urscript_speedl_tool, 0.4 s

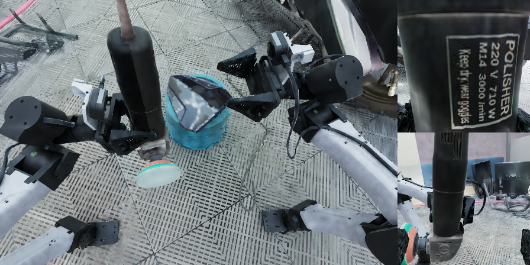R 68 293 227, -98 -14 -11, -12 10 99, 94. L -83 346 170, 99 -8 10, 9 -16 -98, 67. Camera 744, 4 92 39, 100 -4 0

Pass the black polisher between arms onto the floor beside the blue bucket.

speedl(in_tool([0.000, 0.000, 0.000, 0.00, 0.00, 0.00]), a=5) # right
rq_move(0) # right
speedl(in_tool([-0.084, -0.121, -0.128, 0.64, -0.46, -0.55]), a=5) # left
rq_move(180) # left
